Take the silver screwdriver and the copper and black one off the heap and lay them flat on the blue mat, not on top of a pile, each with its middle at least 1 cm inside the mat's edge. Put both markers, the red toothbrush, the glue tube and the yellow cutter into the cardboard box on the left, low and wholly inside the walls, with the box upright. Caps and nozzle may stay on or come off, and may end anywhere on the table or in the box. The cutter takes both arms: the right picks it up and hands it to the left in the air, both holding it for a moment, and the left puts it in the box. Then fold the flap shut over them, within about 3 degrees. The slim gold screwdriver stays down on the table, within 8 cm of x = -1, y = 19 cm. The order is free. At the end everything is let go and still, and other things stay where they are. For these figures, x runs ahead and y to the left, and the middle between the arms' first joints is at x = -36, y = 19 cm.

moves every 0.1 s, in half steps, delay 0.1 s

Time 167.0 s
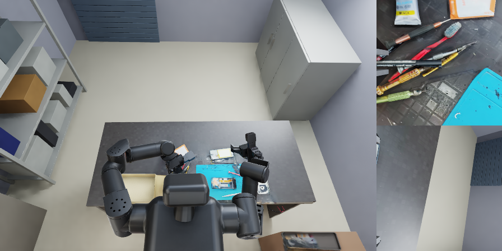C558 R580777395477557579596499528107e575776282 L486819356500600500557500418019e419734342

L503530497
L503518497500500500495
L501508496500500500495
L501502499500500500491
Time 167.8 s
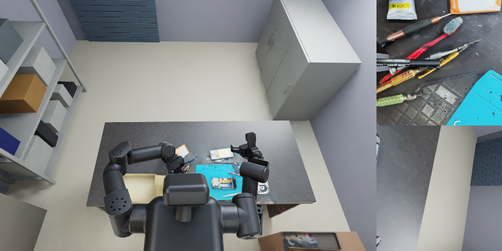C558 R580777395477557579596499528107e575776282 L487824356500600501558500419009e420737341

L507474501500500500495
L507450504500502500505
L504432501
L502446504
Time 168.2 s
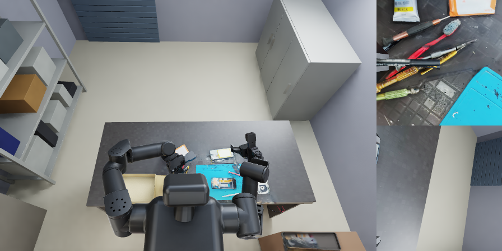C558 R580777395477557579596499528107e575776282 L488817356500600499558500419009e420734342

L497466506
L499484501
L499494501
hold
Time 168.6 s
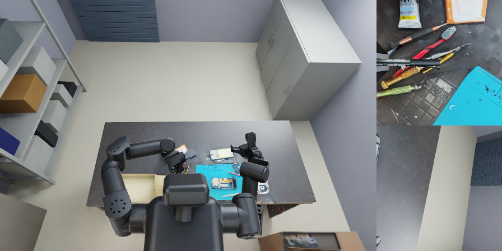C558 R580777395477557579596499528107e575776282 L488811356500600500558500419009e419730343

hold
L479498493500504500490
L460498487500508497491
L424496472501516493492
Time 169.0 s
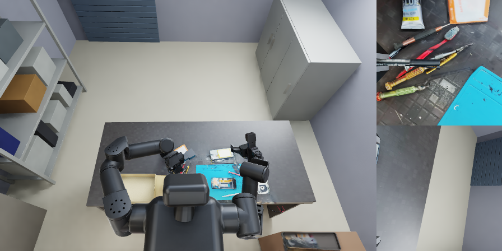C558 R580777395477557579596499528107e575776282 L485811356500600501556500417009e416730342

L397494457503522491492
L383492452501524493492
L386490451503524491492e386472416
L384490453503524491492e385454401
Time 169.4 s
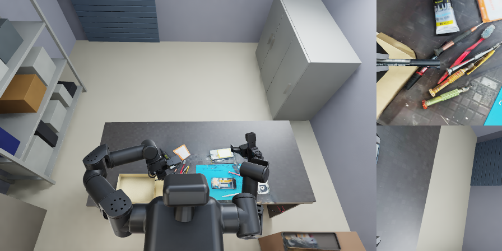C558 R580777395477557579596499528107e575776282 L464810348506600502542499409009e396729329

L380488452503526491492
L380490449503526491492
L373490442503528491492e409430321
L363494435503530491492e428436292
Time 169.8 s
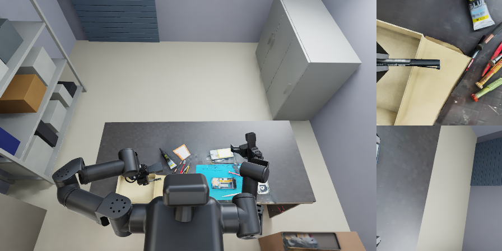C558 R580777395477557579596499528107e575776282 L442809341512599503527500404009e377719307

L354498427500534492492e451436276
L377548429497528497492e474458351
L408596440494518500492e494490436
L460594461493504502492
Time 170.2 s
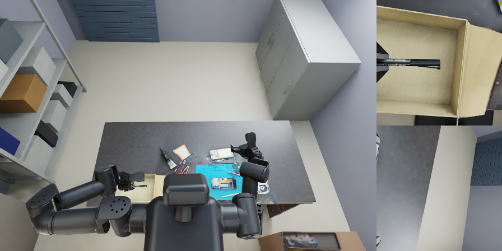C558 R580777395477557579596499528107e575776282 L421814334518598504509502400009e368711280

L494570489
L503546494
L500534494
L500518497
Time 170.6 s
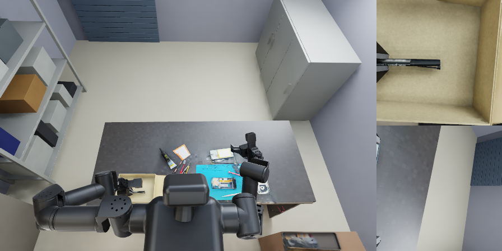C558 R580777395477557579596499528107e575776282 L418827331517599502508501400009e369714283

L501508499
L501502499
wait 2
L501500499499500499514
L501500499499500499511
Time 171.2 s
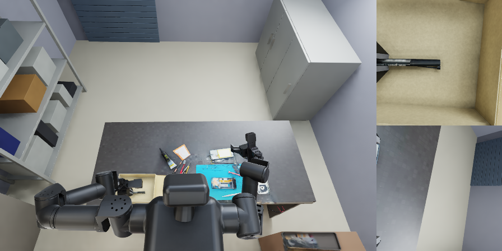C558 R580777395477557579596499528107e575776282 L418828331517599502508500400010e369714284

L499500499500500500508
hold
L499476499
L500454500
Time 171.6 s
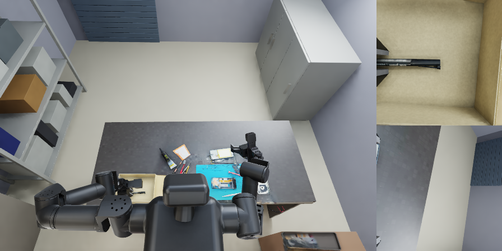C558 R580777395477557579596499528107e575776282 L418827330517598501508500400019e369714283

L507414513501496501500
L514382517501492501500
L565420542501476501500
L590472559502464504500
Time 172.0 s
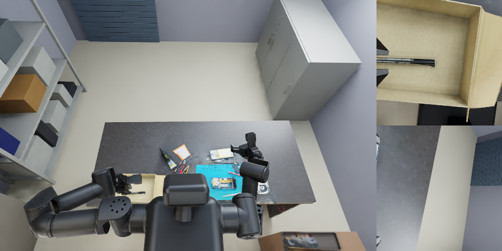C558 R580777395477557579596499528107e575776282 L421812331516599500516498401019e369710279

L579488545502480504500
L582496551499472507500
L606504563496458507500
L636504575495450509500e600580662
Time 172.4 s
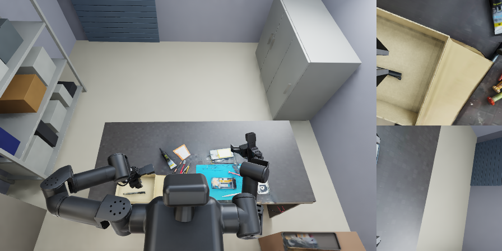C558 R580777395477557579596499528107e575776282 L436810340512599503537498407019e374716302

L654504579493442510500e621584654
L673504583492436509500e637578646
L681504585489432509500e650566633
L671506581489434512500e648552611
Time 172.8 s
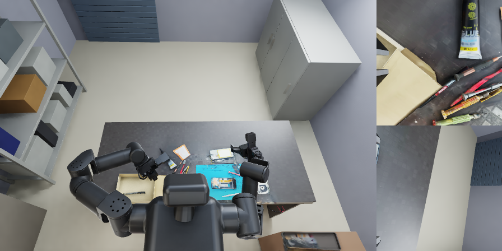C558 R580777395477557579596499528107e575776282 L458811352507600504563499423019e390726324

L647508572489442512500e636538583
L587510542494468506500
L542508526499482504500
L519506510499490501500
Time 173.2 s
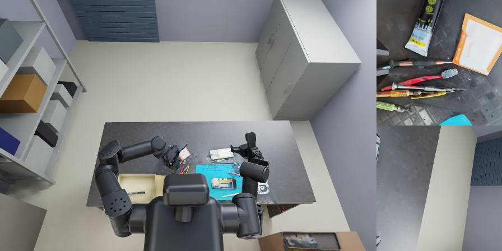C558 R580777395477557579596499528107e575776282 L483812364501600500586500448019e412733339

L507502501
hold
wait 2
L502518504
L503534508
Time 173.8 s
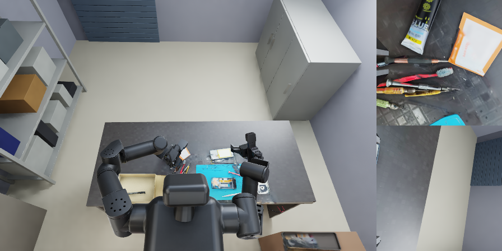C558 R580777395477557579596499528107e575776282 L484813365500600500587500451019e414734340

L504546507
L504552507
L503544503
L503534497
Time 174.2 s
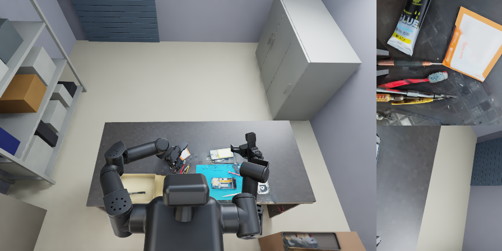C558 R580777395477557579596499528107e575776282 L485822367501600500587500451019e417737340

L503526497
L503524497
L501514499500502500481
L501506496500502500481
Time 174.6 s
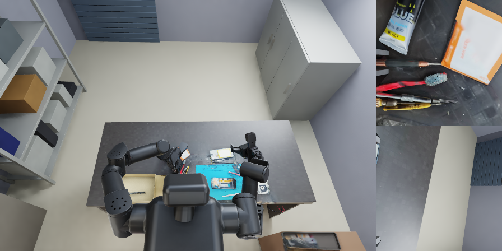C558 R580777395477557579596499528107e575776282 L485827367500600500587500451014e419739339

L503502497500500500491
L503502497500500500491
L503480497500500500491
L503458497
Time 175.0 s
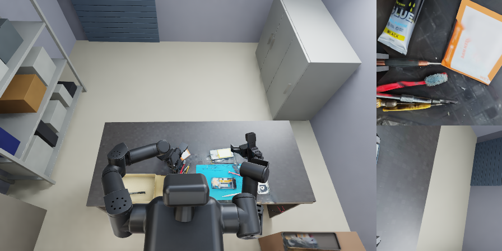C558 R580777395477557579596499528107e575776282 L485827367500600500587500451010e419738339

L502450504
L500452506
L500472503
L502490504
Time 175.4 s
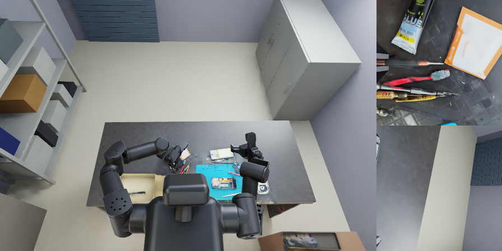C558 R580777395477557579596499528107e575776282 L485818366500600500587500451010e417736340

hold
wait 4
L521498495501496499491
L544500486503492497491
L591502466503484491491
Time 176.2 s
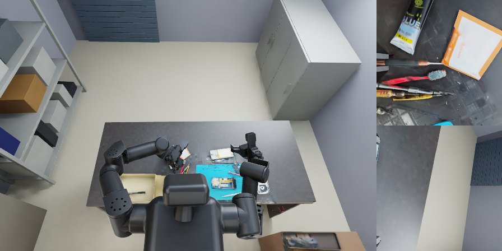C558 R580777395477557579596499528107e575776282 L487817367500600501588500453010e418737340

L621502455505476489491
L636500445505474486491
L636502445505472486491
L633508445504474487491
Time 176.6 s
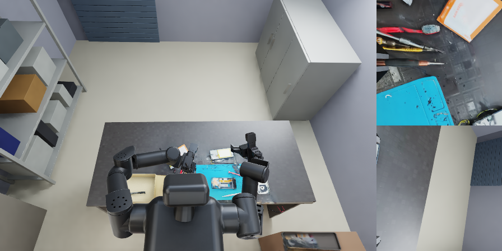C558 R580777395477557579596499528107e575776282 L511817360507599508596496471010e427745338

L632512443504476487491
L587536461501484493491
L542562476499494499491e544518486
L510558496e521504495
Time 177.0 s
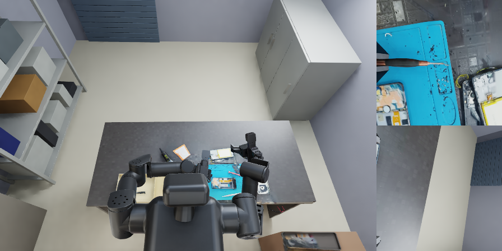C558 R580777395477557579596499528107e575776282 L532822352513598512598489485009e441754334

L503538494
L500516500
L501506499
L503502497
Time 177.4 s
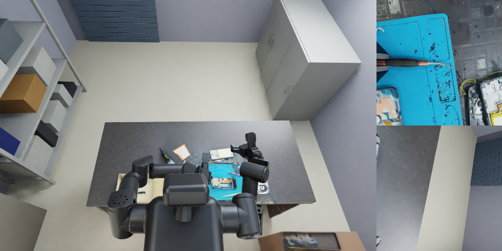C558 R580777395477557579596499528107e575776282 L533828352512599512598490486009e444754333

L504502496
L504502496
L501502496
L501502496
L501502496
L501502496
L501502496
L501502496
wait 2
L501500499499500499514
L500498497499500499512
L499498499500500500509
hold
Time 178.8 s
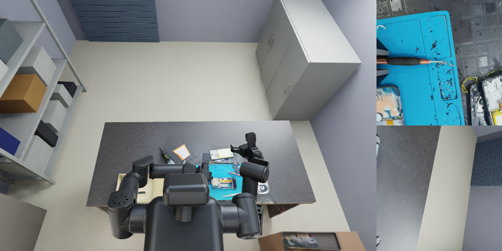C558 R580777395477557579596499528107e575776282 L533828351513598512598489486019e444754333

L497482503
L497464503
L475442529500504508500
L449430551499506518500
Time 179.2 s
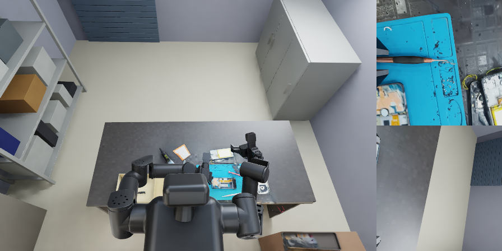C558 R580777395477557579596499528107e575776282 L532824351511599511598491484020e443752335

L425446578499510527500e491422553
L413470588498514534500e504414554
L407484594501512537500
L420484581499512533500
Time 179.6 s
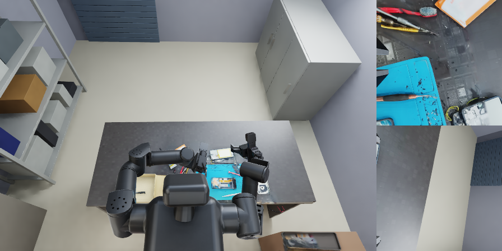C558 R580777395477557579596499528107e575776282 L517816364491599507597510476020e442740343

L445488555499508521500
L465490539500502514500e516452518
L485494519500502508500e512464514
L492492517504502504500
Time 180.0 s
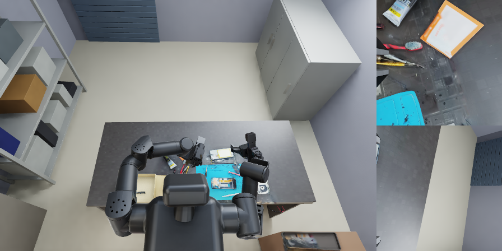C558 R580777395477557579596499528107e575776282 L507815372478597506593523471020e445732347

L497498506
L497498503
L497498503
L497498503
L497498503
L497498503
L497498503
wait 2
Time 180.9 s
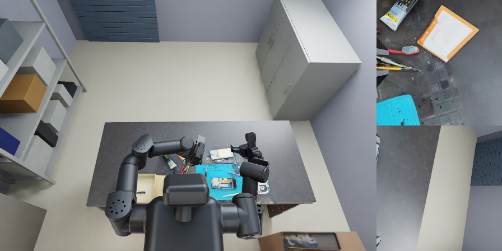C558 R580777395477557579596499528107e575776282 L507814374477597507593524471020e446731347

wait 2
L502516504501500499494
L503534508506498497494
L502550507506498497500
L503556506503498497500
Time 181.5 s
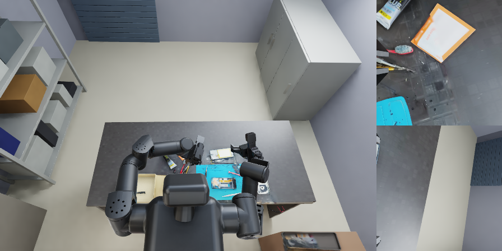C558 R580777395477557579596499528107e575776282 L507818376479597510593523472015e446732347

L503546503e517512494
L501536499
L501528499
L501526499
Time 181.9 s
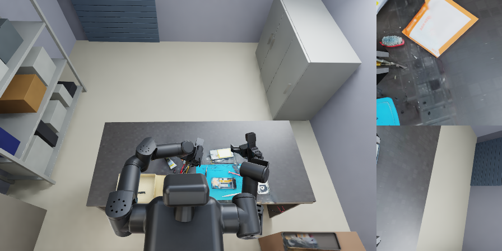C558 R580777395477557579596499528107e575776282 L507826377480597511594523473015e449735346

L501518496500500500485
L501508496500500500485
L501504496500500500494
L501504496
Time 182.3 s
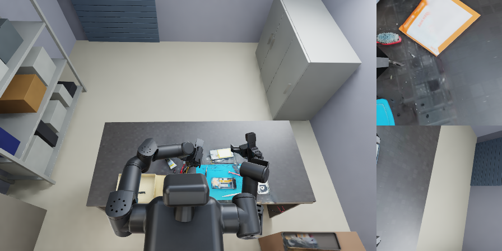C558 R580777395477557579596499528107e575776282 L507829377479597511593523473000e450736345

L507504496500506500500
L513504493500510500500
L520502491500514500500
L518500493500514500500
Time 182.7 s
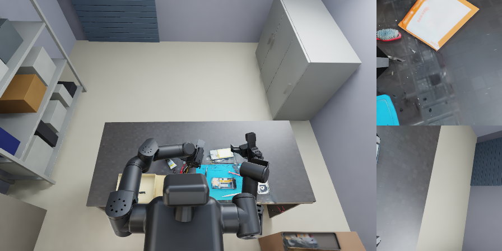C558 R580777395477557579596499528107e575776282 L508829376480597512592523468000e451736345

L517500494500512500500
L514500497500512500500e508520489
L511502494499506499500
L510502493
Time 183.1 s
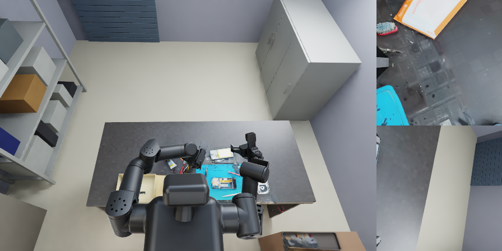C558 R580777395477557579596499528107e575776282 L511829375481597515589523460000e453737344

L503500497
hold
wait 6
L500486500500500500519
L500470500501500501519
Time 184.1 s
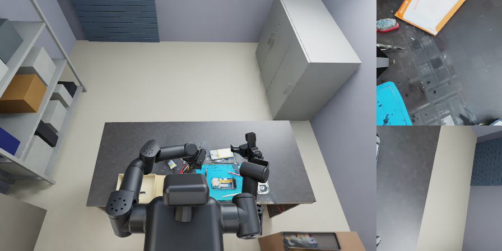C558 R580777395477557579596499528107e575776282 L511829375481597514589523460002e453738344

L486462503509490508515
L475462501513482515500
L480478495509486511500
L489492495504492507500
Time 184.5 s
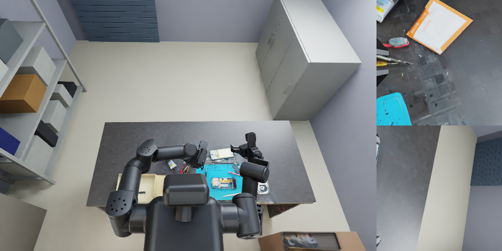C558 R580777395477557579596499528107e575776282 L508822375473595518590531468019e450737345

L491498497502496504500e502484507
Le502484507
L499496507
L501500501
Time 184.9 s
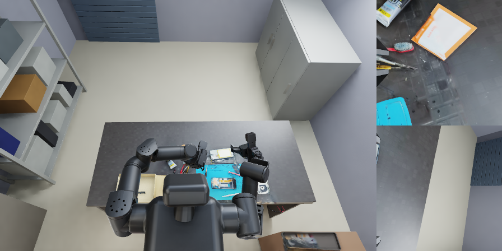C558 R580777395477557579596499528107e575776282 L507821374470594518590534471019e449735345

hold
L504514501501504499493
L507530501501508499493
L501534499500506500495
L497530500
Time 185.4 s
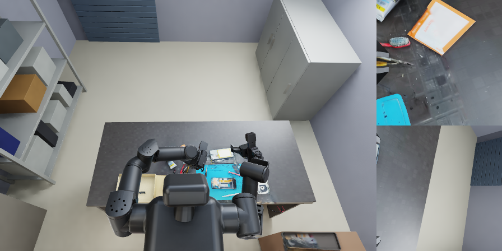C558 R580777395477557579596499528107e575776282 L508825374472594519589533469013e451736345

L496524504
L496520504
L496512502500502500488
L499506499500502500488
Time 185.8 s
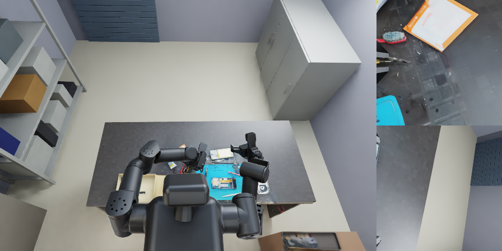C558 R580777395477557579596499528107e575776282 L507829375472594519589533468009e452738344

L500502500500500500494
L500502500500500500494
L507502496500506500494
L514502494500512500494
L521500492499516499494
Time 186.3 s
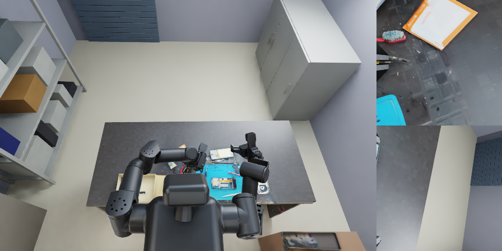C558 R580777395477557579596499528107e575776282 L508829374472594520588533466006e452738344

L520500494499514499494
L514500494499506499494
L507502493
hold
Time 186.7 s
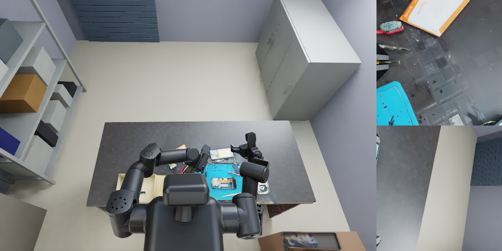C558 R580777395477557579596499528107e575776282 L510829373475594522585532459006e453742342

hold
hold
L499500501501500501514
L500498500500500500511
L503498500500500500508
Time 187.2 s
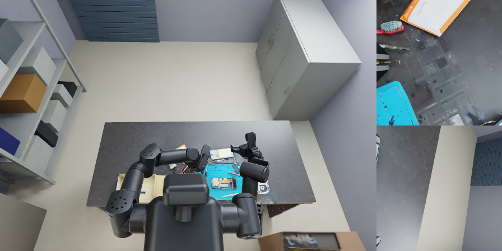C558 R580777395477557579596499528107e575776282 L510829373474594522585533459012e453742341

L503500500
L500480500
L500460500499502499500
L485450505487514485500e454454528
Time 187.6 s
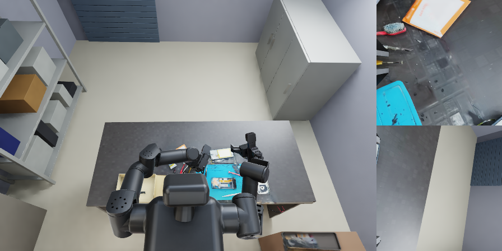C558 R580777395477557579596499528107e575776282 L511827373474594522585533459016e452741342

L470450508474524475500e433440533
L457456519475524476500
L465464513475522476500
L473476510484514485500
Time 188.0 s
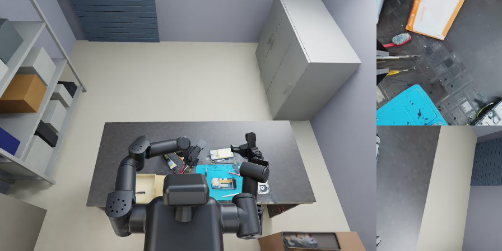C558 R580777395477557579596499528107e575776282 L506818372493600506580509441016e442733347

L482484513493506490500
L493492504494504494500
L494496506
L500498506
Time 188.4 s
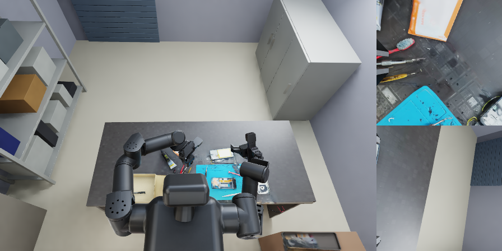C558 R580777395477557579596499528107e575776282 L503816373500600500577500436016e438730347

hold
hold
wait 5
L504516504
L507534507501498501500
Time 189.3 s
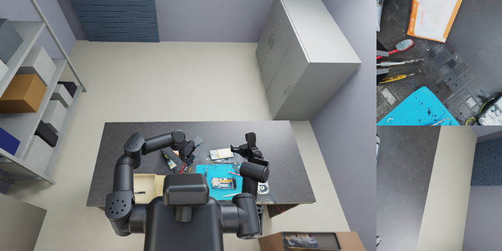C558 R580777395477557579596499528107e575776282 L503816374500600500577500436016e439730348

L509548505
L509554505499498499500
L504544504
L500536500
